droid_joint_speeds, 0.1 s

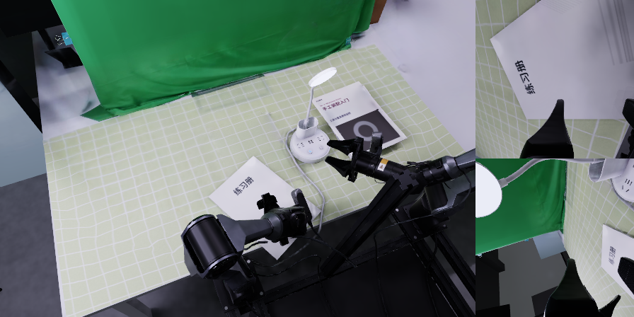R joints 71 68 -15 51 -44 70, 210 -60 183, 77 59 -25, -33 3 -94, 53. L joints -79 73 -26 34 51 -16, 125 157 68, 43 4 -90, -90 -8 -44, 70. Camera -208 366 1040, 49 -17 -86, -33 -94 0

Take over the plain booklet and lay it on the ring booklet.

[0.29, 0.11, -0.30, 0.55, -0.10, -0.32, 0.48, -0.50, -0.06, 0.06, -0.03, 0.21, -0.27, 0.30]
